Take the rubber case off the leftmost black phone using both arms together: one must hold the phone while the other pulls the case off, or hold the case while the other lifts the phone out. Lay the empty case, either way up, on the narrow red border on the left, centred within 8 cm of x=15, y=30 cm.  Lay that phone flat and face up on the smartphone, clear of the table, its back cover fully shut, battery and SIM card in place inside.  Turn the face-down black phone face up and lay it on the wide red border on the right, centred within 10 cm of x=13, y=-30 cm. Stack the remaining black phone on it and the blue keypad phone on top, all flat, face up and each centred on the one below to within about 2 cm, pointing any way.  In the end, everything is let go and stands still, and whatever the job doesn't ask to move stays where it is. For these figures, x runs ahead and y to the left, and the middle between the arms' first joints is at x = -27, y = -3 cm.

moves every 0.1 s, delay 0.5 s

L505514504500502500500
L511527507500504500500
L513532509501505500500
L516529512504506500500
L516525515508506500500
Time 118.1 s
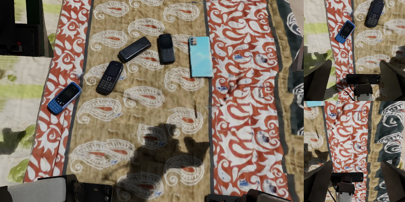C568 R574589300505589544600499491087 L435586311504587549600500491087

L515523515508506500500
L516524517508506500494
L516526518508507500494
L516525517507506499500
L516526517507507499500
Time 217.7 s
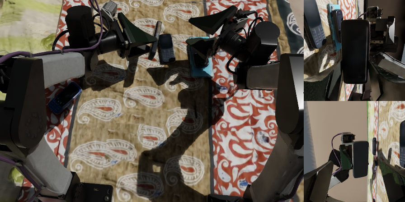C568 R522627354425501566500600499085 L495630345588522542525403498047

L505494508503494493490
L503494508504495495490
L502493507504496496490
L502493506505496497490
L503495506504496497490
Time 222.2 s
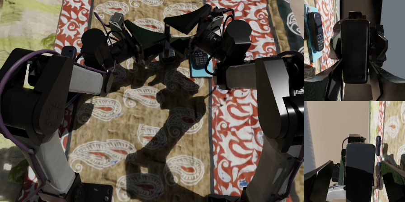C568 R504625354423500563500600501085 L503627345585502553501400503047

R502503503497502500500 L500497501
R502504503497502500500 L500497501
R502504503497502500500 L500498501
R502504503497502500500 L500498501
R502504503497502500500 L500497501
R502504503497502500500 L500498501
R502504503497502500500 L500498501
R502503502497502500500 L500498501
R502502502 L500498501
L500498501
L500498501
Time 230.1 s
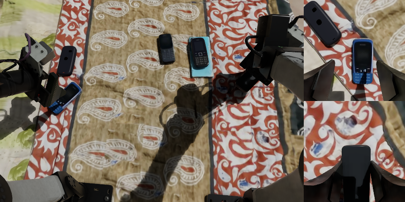C568 R578653333544578544570501428047 L422641319544570555574505433075

R495509491496497501490 L508512486494501494500
R496508492496497501490 L508512486494501494500
R496508493496497501490 L509512486494501494500
R496508493496498501490 L509511486495500494500
R496507493497498501490 L508511486495500494500
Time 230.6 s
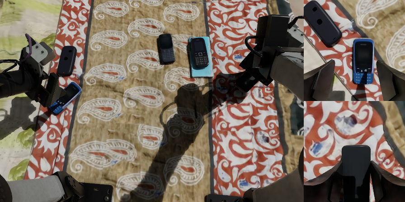C568 R578654333544578544570501429047 L422641319544571555574506434075

R496507493497498501490 L508511486495500494500
R496507493497498501490 L509511486494501494500
R496507493497498501490 L509511486494501494500
R497506493497498501490 L509511485494500494500
R497507493497498501490 L509511485494500494500
R497506493497498500490 L509511485494500494500
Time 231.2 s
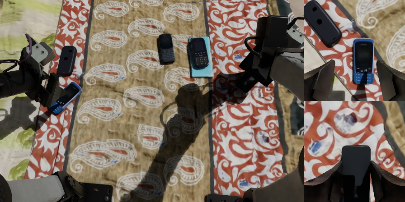C568 R577654332543579544570501429047 L422642320544571555574506433075

R498505494497499500490 L509511486494501494500
R498505494 L509511485494501494500
R498504494 L508510486495500494500
R498504494 L508510487495500494500
R498504494 L508509487495501495500
R498504494 L508508488495501495500
R498505494 L508507488496501495500
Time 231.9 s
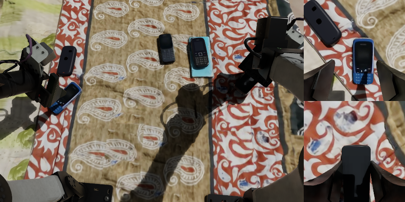C568 R577655332542579544571501429047 L422642319544571555574506433075

R498504494 L508507488496501495500
R499504495 L508508488495501495500
R499503495 L508508488496501495500
R500503495 L508507489496501495500
R500503495 L508508489496501495500
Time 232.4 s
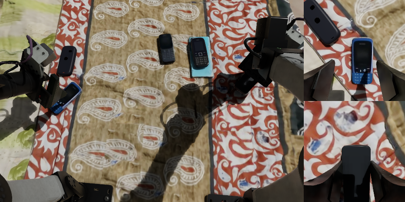C568 R577655332542579544571501430047 L422642319544571555575505434075

R500503495 L508507489496501495500
R500503495 L508507489496501495500
R500503495 L508507489496501495500
R499503496 L507507489496501495500
R500502496 L508507489496501495500
R500502497 L507506490496501495500
R500501497 L507506491496501495500
R500501498 L507506491497501495500
R500501498 L507506491497501495500
R500501498 L507505491497500495500
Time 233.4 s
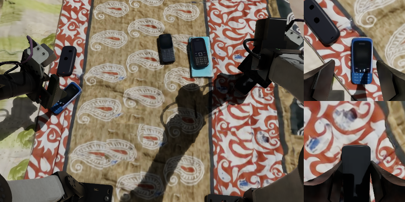C568 R577655331542580543571500430047 L422643319544571555575505433075

R500501498 L507505491497501495500
R500501498 L507505492497501495500
R500501498 L507504492497501496500
L507504492497501496500
L507504492497501495500
L507504492497501495500
L507504492497501495500
L507504492497501496500
R500502501 L507504492497501495500
R500504501 L507504492497500496500
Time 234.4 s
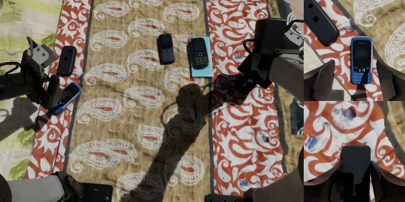C568 R576656331542580542571499430047 L422643318544571554575504434075

R500504501 L507504492497500496500
R500502501 L506504493497500496500
R500500501502500500529 L506503493497500496500
R500500501502500500529 L506503494497500496500
R500500502502500500526 L506503494497500496500
R500499503 L506503494497500496500
R500499503 L506503494497500496500
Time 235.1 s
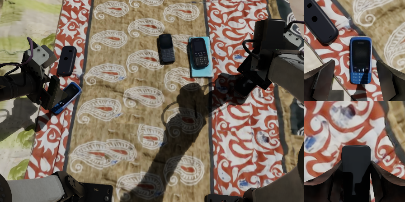C568 R576657330542581541571498430047 L422643318545571554574504433075

R500499503 L506503494497500496500
R500499503 L505503494498500496500
R500488503 L504502495498500497500
R500478503 L503501496
R495461505502498500500 L502501498
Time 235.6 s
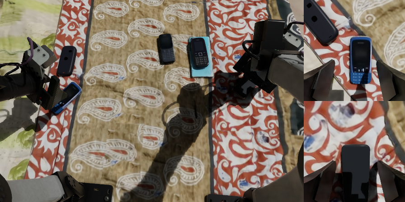C568 R576657330542581541571498430075 L422644318545571554574504433075

R491443508502496500500 L502501498
R478442515504492500500 L501501498
R466452516504489500500 L501501498
R463471511501488501500 L501501499
R462481510499487501500 L501501499
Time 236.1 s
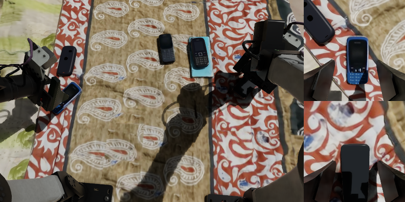C568 R576657329542582539571497430075 L423644317547571553574501433075

R463483513500487501500 L501501499
R461484517500486501500 L501500499
R458489518499486501500
R457492518498485501500
R458492517498486501500
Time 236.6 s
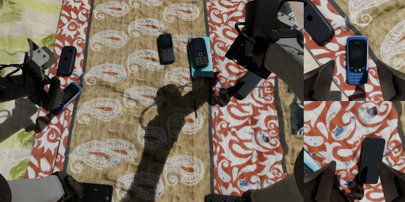C568 R566644335537581546579498439075 L423644317547571553574501433075

R458491517499486501500
R458490517499485501500
R459491517499485501500
R458491517499485501500
R458492516498485501500
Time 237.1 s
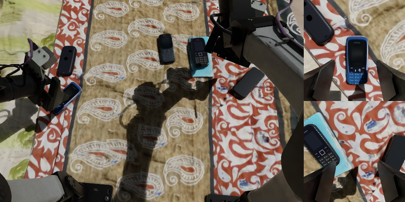C568 R549640341527581552589499455075 L423644317547571553574500433075

R457492516498485501500
R457492515498485501500
R457492515498485501500
R459493513498485501500
R472494509498489501500
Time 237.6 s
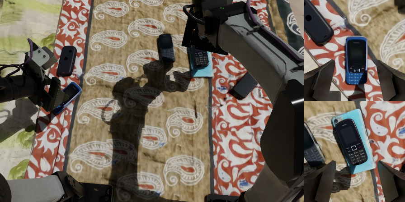C568 R532638348516582555596499473075 L424644316547571552574500433075

R478501507498491500500
R482506507498493500500
R481508509499493501500
R481508508499494501500
R485502507500495501500
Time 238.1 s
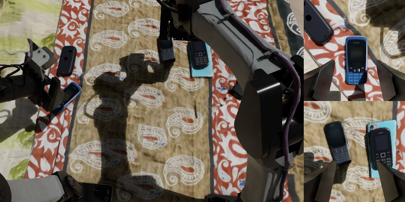C568 R515636355505582557600499492075 L424644316547571552574500433075

R489501508501497502500
R493501506
R494503507
R494505508
R494506509
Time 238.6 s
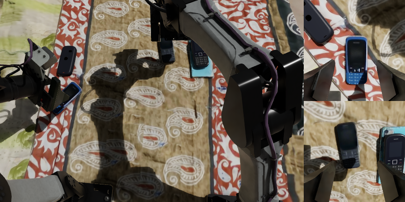C568 R509640358501584555600498500075 L424644316547571552574500433075

R494505510502499502500
R493502510503499502500
R493499510503499502500
R493497510504499503500
R493496510504499503500
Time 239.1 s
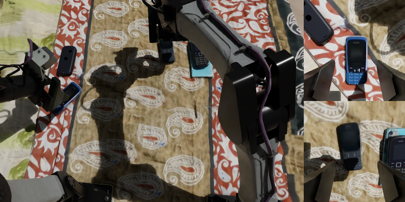C568 R508643358501584554600498502075 L424644316547571552574500433075

R494495510504499503500
R494496509503499503500
R494496509503499502500
R494496509503499502500
R494495509503500502500
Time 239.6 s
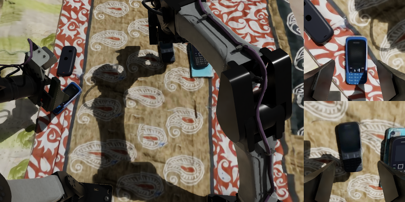C568 R508645358501585553600497502075 L424644316547571552574500433075

R494495509504500503500
R494494509504500503500
R495494509504500503500
R495494508504500503500
R495494509504500503500
R495495508503500502500
R495494508503500502500
R495494508503500502500
R491504509503496503500 L500508499
R488512510503493503500 L500515499
R488513510503493502500 L499514500
R491519507502495502500 L497515503
R493520506502496502500 L495514507504500502500
R493519505502498502500 L496515507504500502500
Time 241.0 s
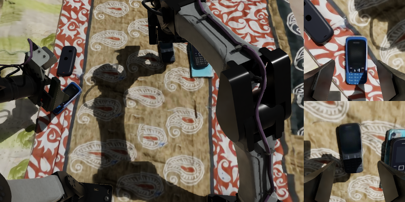C568 R508645358501585553600498502075 L424644316547571552574500433075

R493516507503498502500 L496514507504500502500
R493513507503499502500 L495510509505500503500
R494509506503499502500 L495506509505500503500
R494509506502499502500 L495506509504500503500
R493510505502499503500 L495506508504500502500
